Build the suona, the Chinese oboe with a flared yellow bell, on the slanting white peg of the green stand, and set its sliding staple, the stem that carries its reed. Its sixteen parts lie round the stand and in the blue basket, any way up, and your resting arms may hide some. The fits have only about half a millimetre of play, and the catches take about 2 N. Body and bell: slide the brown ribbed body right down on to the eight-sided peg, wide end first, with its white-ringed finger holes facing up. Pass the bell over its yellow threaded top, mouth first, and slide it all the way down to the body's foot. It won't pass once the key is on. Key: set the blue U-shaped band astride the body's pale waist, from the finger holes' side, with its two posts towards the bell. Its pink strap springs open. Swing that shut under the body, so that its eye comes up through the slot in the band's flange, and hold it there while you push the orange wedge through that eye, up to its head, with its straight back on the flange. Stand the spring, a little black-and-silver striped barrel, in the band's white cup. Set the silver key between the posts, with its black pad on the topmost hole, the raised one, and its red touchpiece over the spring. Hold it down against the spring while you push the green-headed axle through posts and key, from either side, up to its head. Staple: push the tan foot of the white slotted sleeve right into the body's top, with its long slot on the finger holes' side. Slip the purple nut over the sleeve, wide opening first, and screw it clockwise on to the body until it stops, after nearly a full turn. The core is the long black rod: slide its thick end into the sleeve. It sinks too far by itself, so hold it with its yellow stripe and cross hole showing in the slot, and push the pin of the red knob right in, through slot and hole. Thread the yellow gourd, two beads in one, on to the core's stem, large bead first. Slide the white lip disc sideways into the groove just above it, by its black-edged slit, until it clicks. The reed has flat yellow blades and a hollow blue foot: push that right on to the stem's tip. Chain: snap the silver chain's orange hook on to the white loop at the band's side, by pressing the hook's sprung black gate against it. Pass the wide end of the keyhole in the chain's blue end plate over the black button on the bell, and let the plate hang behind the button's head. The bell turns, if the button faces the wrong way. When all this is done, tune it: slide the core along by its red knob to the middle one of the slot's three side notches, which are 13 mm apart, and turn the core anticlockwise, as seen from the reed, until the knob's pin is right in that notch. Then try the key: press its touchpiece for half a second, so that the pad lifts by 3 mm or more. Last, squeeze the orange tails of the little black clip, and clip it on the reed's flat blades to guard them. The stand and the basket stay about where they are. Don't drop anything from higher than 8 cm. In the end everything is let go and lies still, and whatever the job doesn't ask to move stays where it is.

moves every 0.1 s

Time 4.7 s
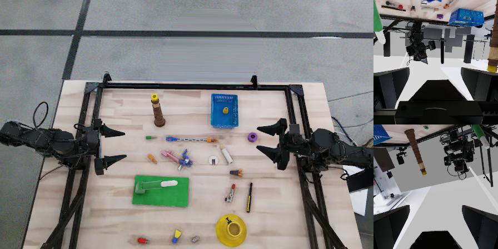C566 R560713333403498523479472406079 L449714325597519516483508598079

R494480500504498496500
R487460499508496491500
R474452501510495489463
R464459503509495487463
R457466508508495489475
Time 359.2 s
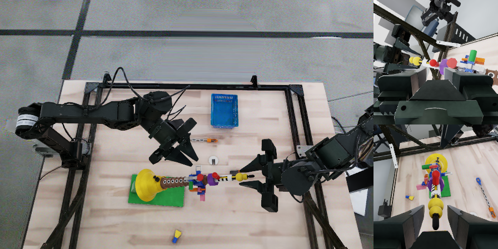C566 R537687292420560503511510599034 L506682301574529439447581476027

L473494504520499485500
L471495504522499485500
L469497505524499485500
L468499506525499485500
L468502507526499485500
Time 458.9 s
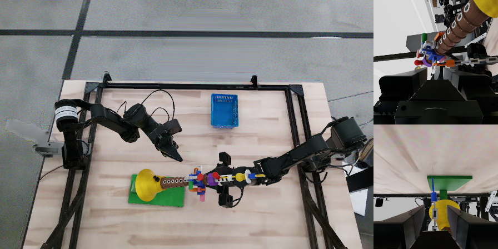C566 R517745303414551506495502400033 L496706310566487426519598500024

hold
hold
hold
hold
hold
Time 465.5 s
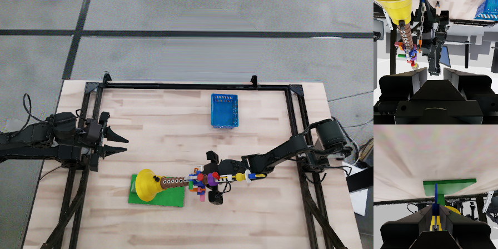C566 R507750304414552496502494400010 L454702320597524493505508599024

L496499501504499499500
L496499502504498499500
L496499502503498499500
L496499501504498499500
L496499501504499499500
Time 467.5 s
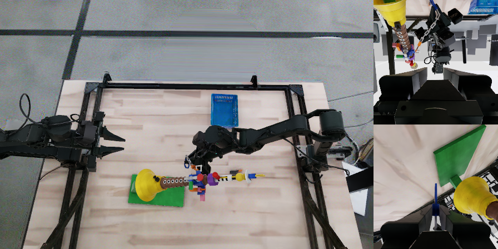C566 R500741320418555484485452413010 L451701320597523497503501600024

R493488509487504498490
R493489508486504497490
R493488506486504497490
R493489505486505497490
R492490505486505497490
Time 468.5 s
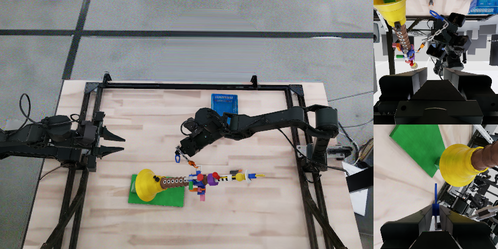C566 R491730323420552471467420450010 L451701320597523497503501600024

R490493498486505497490
R489492497486504497490
R489493497486504497490
R488494495486505497490
R488495495486505497490
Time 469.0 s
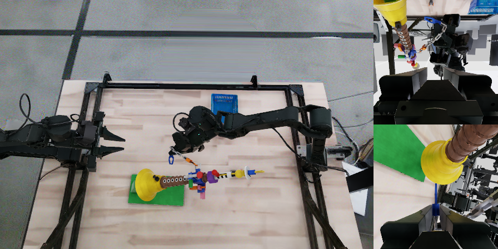C566 R486726320420548465459413473010 L451701320597523497503501600024

R487494494486505497490
R487493492486505497490
R486493490486505497490
R486493489486504497490
R486493488486504497490
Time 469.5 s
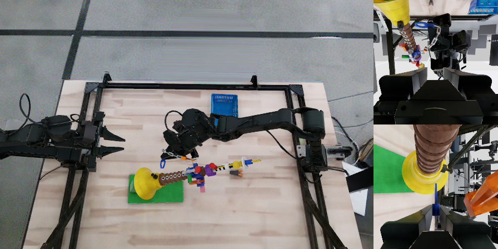C566 R479722315419543461454411498010 L451701320597523497503501600024

R486493487486505497490
R487492485486505497490
R488491485486505497490
R493494490492503498490
R494495491493502498490
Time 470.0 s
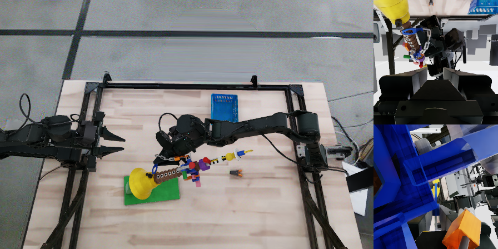C566 R474719309418539459450415519010 L451701320597523497503501600024

R494495490493502498490
R494494490493503499490
R496496491494502499490
R498497492495502499490
R499498494496501500490
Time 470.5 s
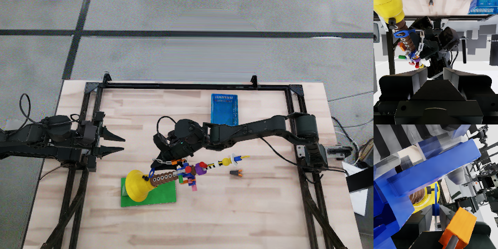C566 R472717305417537458449419529010 L451701320597523497503501600024

R501501496
R502502498
R502503498
R502504498
R503505498
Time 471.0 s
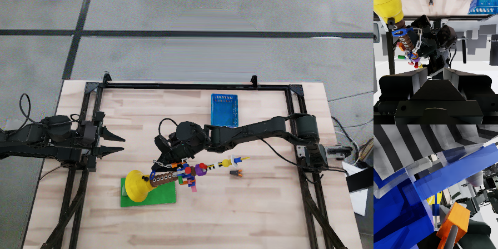C566 R473718304417536458450419530010 L451701320597523497503501600024

R503504499
R501502499
hold
hold
hold
hold
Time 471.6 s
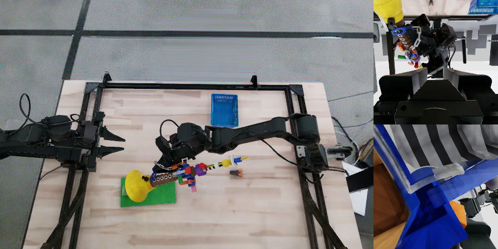C566 R474719303417536458450419530010 L451701320597523497503501600024

R501499502500499500490 L499505498500499502525
R502499504499497500490 L498509495499499503525
R503498506499496500490 L497511494499499504516
R503498505499496500490 L496511494500499505500
R503499505499497500490 L496510493500499504500
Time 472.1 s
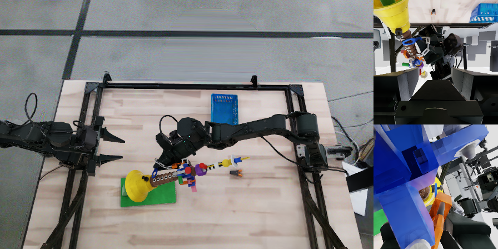C566 R475719305419535453448420529010 L450705317596528497503501600049

R503498504498497500490 L497510493500498504500
R503498503499496500490 L497511493499499504500
R503498504499495501490 L496511494500499504500
R503499504499492501490 L496511494500499504500
R504501504499490501490 L497511493500499504500
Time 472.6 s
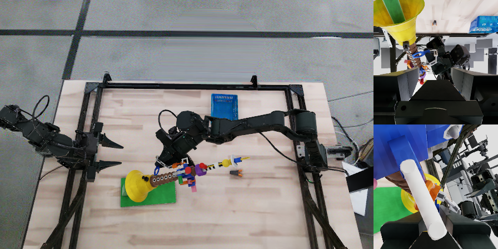C566 R476718307422534447447420527010 L448710314594534499501501600049

R505500504500490502490 L497511493500499504500
R505499504500490502490 L497511493500499504500
R504499504500490502490 L497511493500499504500
R504499504499489502490 L496511493500499505500
R504500505500490503490 L496511493500499505500
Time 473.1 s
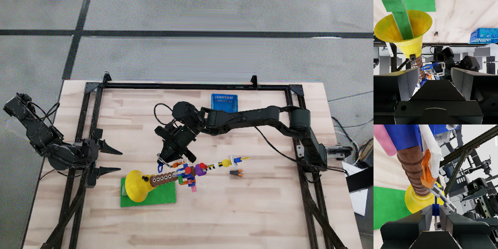C566 R479717310433530432445418518010 L446716310591542500499501600049

R504499504501490504490 L497510493499499504500
R503500503503491507490 L497511493499499504500
R502500502504491510490 L496511493500499504500
R502500503506490513490 L496511493500499504500
R502500503506489515490 L497510493500499504500
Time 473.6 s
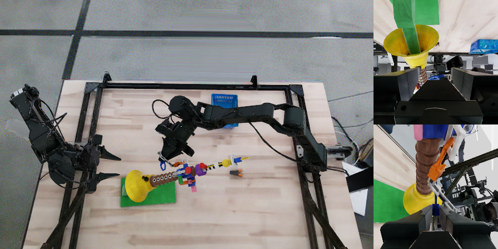C566 R480717311441524423458410504010 L444722307587549501498501600049

R503500503506489515490 L497510493500499504500
R503500504506489515490 L496511493500499504500
R502500504507490515490 L496510493500499504500
R502500502507490515490 L497510492500500504500
R501500502508493516490 L497510492499500504500
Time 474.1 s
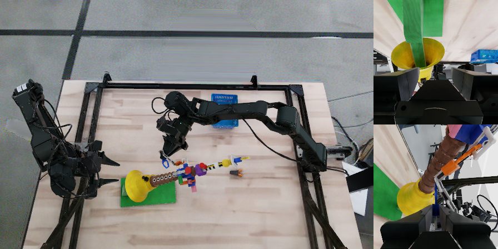C566 R481718313450519416483402488010 L443727304584555503496501600049

R500501501508495517490 L497511493500499504500
R499502501508496517490 L497510493500499504500
R500502501508495517490 L496510493500499504500
R500502502509496517490 L496510493499499504500
R500501501509496518490 L496510493499499504500
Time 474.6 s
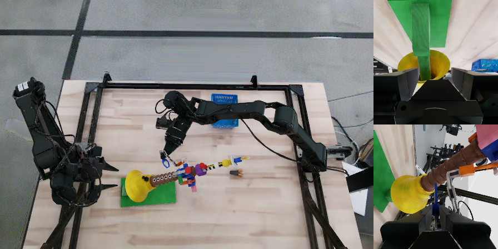C566 R481718314451517414514405473010 L441732300580561504495501600049

R499501501508496518490 L497510493500499504500
R499502500508495517490 L497510492500500504500
R500501500508495517490 L497510492500500504500
R500500501508496517490 L497510492499500503500
R500501501505498510490 L498506496
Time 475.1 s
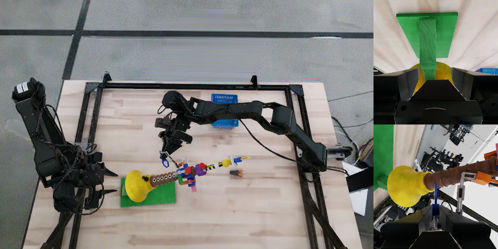C566 R480719314453515413542417463010 L439737297575566505494500600049

R499501500505498510490 L498506496500499502500
R500500500506498511490 L498507495500499503500
R500500500506498511490 L498506495
R500501500505499510490 L498506496500500503500
R499500500505499510490 L498506496
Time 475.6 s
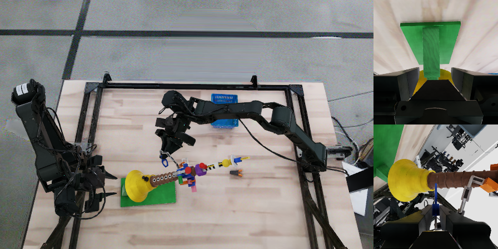C566 R480719315453514413557429458010 L438741295572569506493499600049

R500501500505499510490 L498505495499499502500
R500500500504499508490 L498504496
R500501500503499507490 L500504498
R500500500504499507490 L502504499
R500500500504499507490 L503504500500500501500
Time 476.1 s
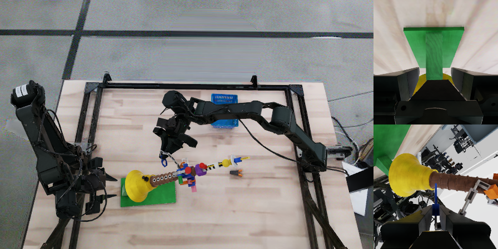C566 R480720315453514413567441454010 L438743294571570506492500600049

R500500500503499506490 L503503499
R500500500503499506490 L503503499
R500501500502499504490 L502503500
R500501500502499504490 L501503500
R500500500502499505490 L502503500
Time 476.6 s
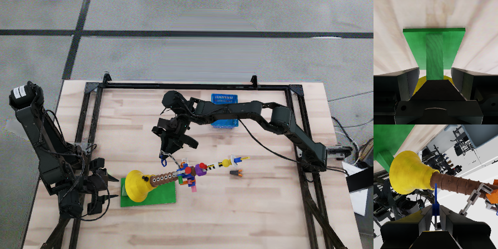C566 R479720315453514413572449453010 L439744294571570506492500600049

R500501500503499506490 L503503499
R500501500503499506490 L503504499499500501500
R500500500503499506490 L502504499
R500500500503500505490 L502504500
R500501500505499510490 L501502500
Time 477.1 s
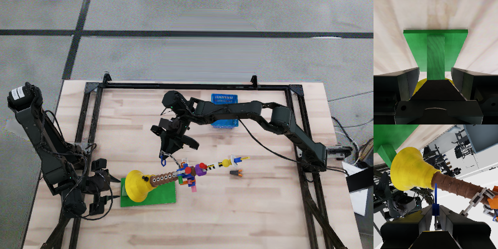C566 R479720315453513413578460452010 L440746294570571505492500600049

R500500500508498515490
R499500500509498518490
R500501500509497517490
R500501500509497517490
R500501500509498517490
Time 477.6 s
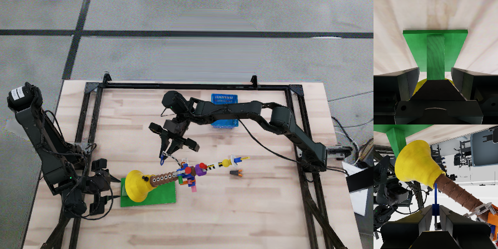C566 R479720315453513413587492452010 L440746294570571505492500600049

R499501501509498517490
R500501500509498517490
R500500500509498518490
R500501500509498517490
R500500500509498517490
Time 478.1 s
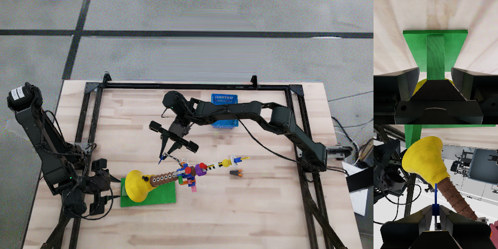C566 R478720315453512413586525457010 L440746294570571505492500600049

R500500500509497517490
R500500500509498517490
R500500501509498518490
R500500500509498518490
R500501500509497517490
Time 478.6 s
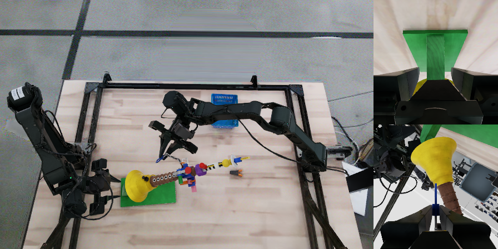C566 R478719316452512413577553465010 L440746294570571505492500600049

R500501500509497517490
R500501501509498517490
R500501500506499510490
R500500500502500503490
hold
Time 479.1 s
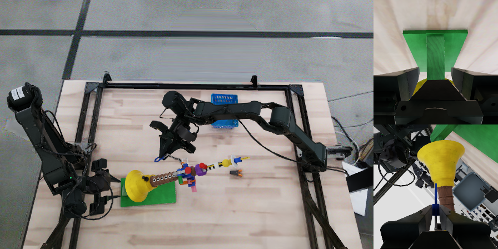C566 R478719316453512413565572475010 L440746294570571505493500600049

hold
hold
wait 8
L503502500
L505504500
L505505501
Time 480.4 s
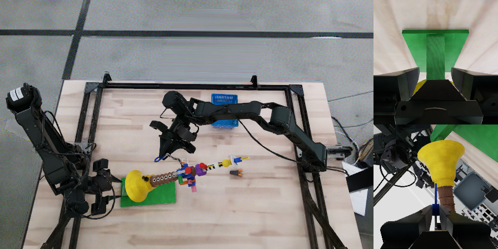C566 R478719316453512413565571474010 L441747294570571505492501600049

L504504500
L504504501
L504504501
L503504501
L502503500
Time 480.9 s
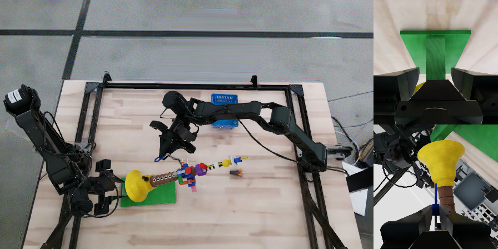C566 R478719316453512413565571474010 L443748294570571505492501600049

L502503500
L503503501
L502502501
L501503500
L502503500
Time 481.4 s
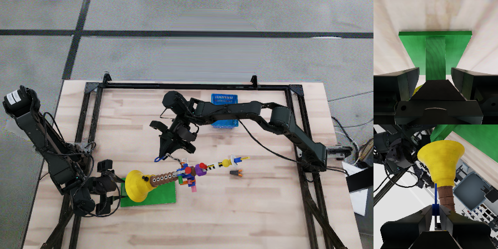C566 R478719316453512413565571474010 L444750294570571505492500600049

L503503500
L503503500
L503503501
L503503501
L502503500
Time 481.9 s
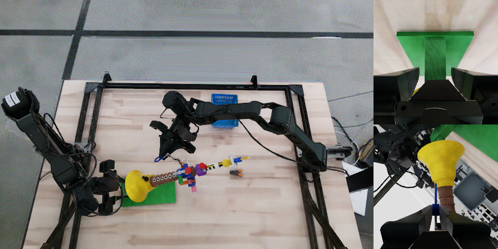C566 R478719316453512413565571474010 L446751294570571505492501600049

L501502500
hold
L500500501501500499460
L500500501501500499460
L500500500500500500463
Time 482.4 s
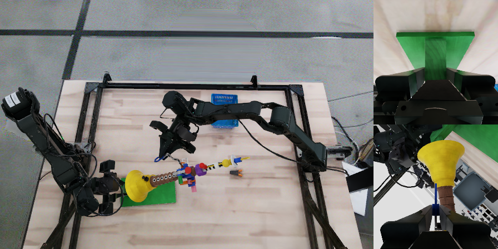C566 R478719316453512413565571474010 L446751294570571505492500600031

L500500500500500500470
L500500500500500500470
L500500500500500500470
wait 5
R501500499 L501500500
R502500500 L502500500
R504500500 L503500501
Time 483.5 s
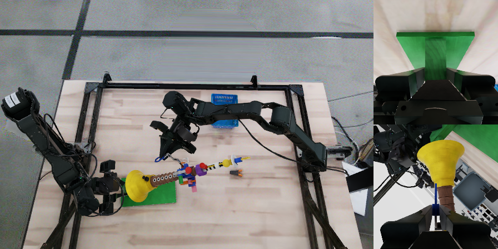C566 R478719316453512413565571474010 L446751294570571505492500600031

R504500500500501500490 L504500501500501500490
R506500499500502500490 L504500501
R507500499 L505500501501502500490
R507501499500502500490 L506500501
R506501499 L506500502500502500490
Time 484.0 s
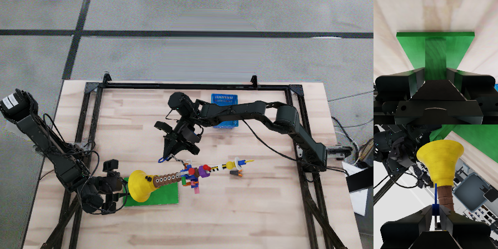C566 R481720315451512414564572473010 L448751294570571504494501600031

R506500499500502500490 L506500502500502500490
R507500499 L506500501501502499490
R507500498500502500490 L506500501500502499490
R507500499 L506500501
R506500499500502500490 L506500502501502500490
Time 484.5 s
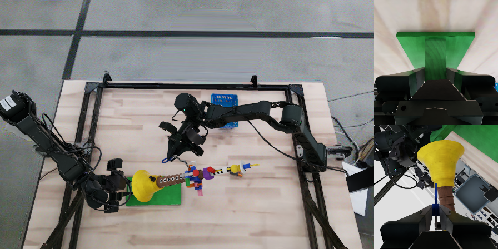C566 R484719315448512415564572471010 L451751295571571501498501600030

R507499499 L506499502
R507500499500502500490 L506500501500502500490
R506500499 L505500501
R504500499 L504500501500502500490
R503499499500501500490 L503500501
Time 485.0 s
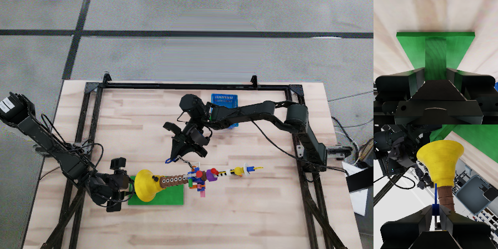C566 R487719314446512417563572470010 L454751296571571499500501600030

R504500499 L504500500
R504500499500502500490 L504500501501501500490
R503500499 L502500501
R502500500 L502500500
R503499499 L503500501
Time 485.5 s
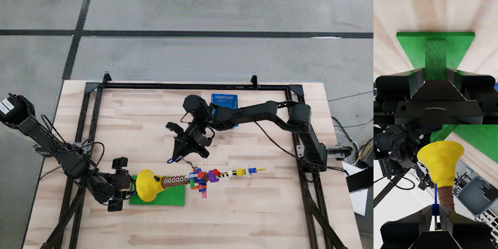C566 R489720314444512418562571468010 L455751296571571498502501600030

R504499499 L504500501500501500490
R503500500500501500490 L503499500
R503500500 L503499501
R504500500 L503499501500501500490
R504499499500501501490 L503500501
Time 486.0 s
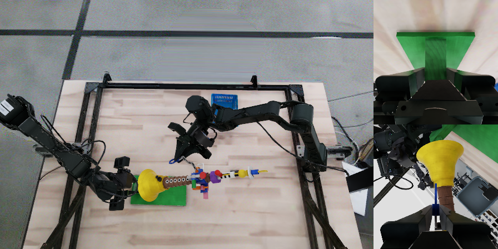C566 R491720314443512418562572468010 L457751296570571497503501600030

R503500499 L503500501501501500490
R503500499 L504499500
R503500500 L503499500500501499490
R503500499500501500490 L503499500
hold
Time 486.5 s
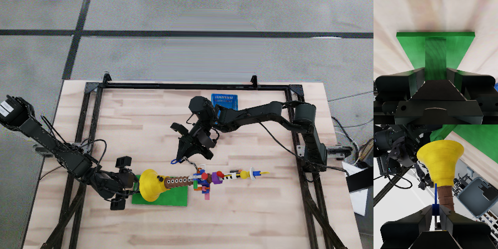C566 R492719314442512419561572467010 L458751296571571496505501600030

hold
hold
hold
L500500499500501500518
L500500500500501500518
L500500500500500500516
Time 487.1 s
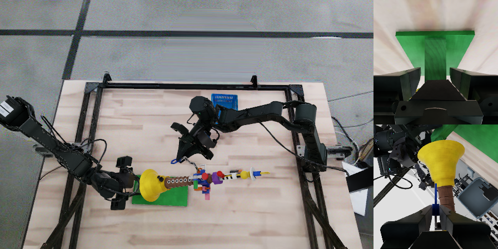C566 R492719314442512419561572467010 L458751296571570496505500600046

hold
hold
hold
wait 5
R495498497499499501490 L498497500
R491495495499497502490 L495495500
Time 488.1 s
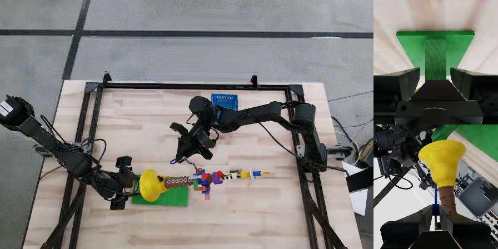C566 R491719313442511419560572467010 L457751296571571496505500600047

R489493492499496502490 L493494501
R489494492500496503490 L493494501
R489495492500496503490 L493493500
R490494492499496503490 L493493500
R494496495499498502490 L496496500
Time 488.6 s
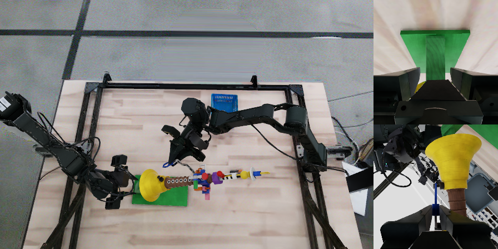C566 R486716310447508416559575469010 L454748296571571496505500600047

R495497495500498502490 L496496500
R494497494500497502490 L496496500
R494497494500497502490 L496496500
R494497493499497502490 L496497500
R494498494 L495496500
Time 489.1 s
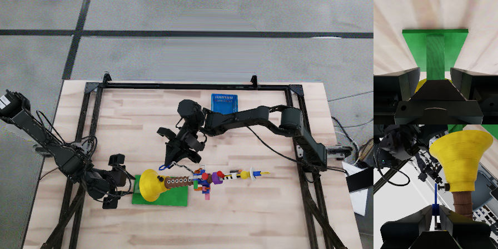C566 R483714307450505413558576471010 L452746296571571496505500600047

R495498494500498502490 L495496500
R497499495 L497497501
R497499496500498501490 L498497500
R497499496499498501490 L497498500
R497500495499498501490 L497498500
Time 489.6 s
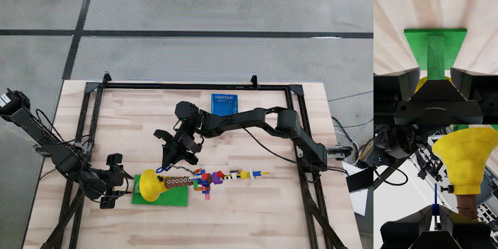C566 R481714305452504412557577472010 L451744297571571496505500600047

R497500495500498501490 L497498500
R497499496500498502490 L497497500
R498500496 L498498500
R498501496
R499500496500498501490
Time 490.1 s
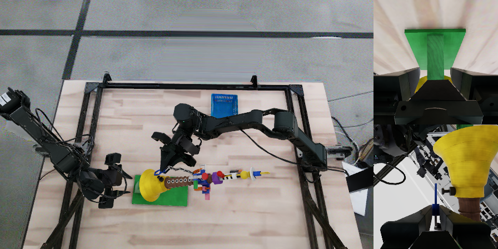C566 R480714303454502411556578473010 L450744297571571496505500600047

R498501497
R498501496500498501490
R499501497
R499501497
R499501497499499501490
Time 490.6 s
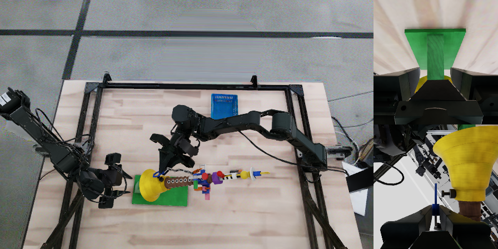C566 R479714301456502410555579474010 L450743297571571496505500600047

R500501496
R500502495500499501490
R500502497
hold
hold
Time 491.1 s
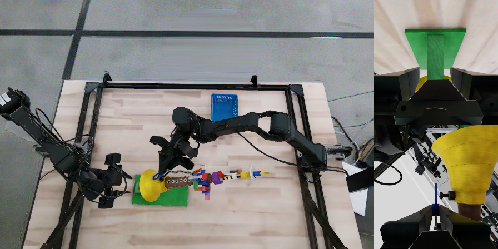C566 R479715300457501410555580475010 L450743297571571496505500600047

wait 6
R501501499
R501502500501499501490
R501502500
R500501500
R500501499501499501490
hold
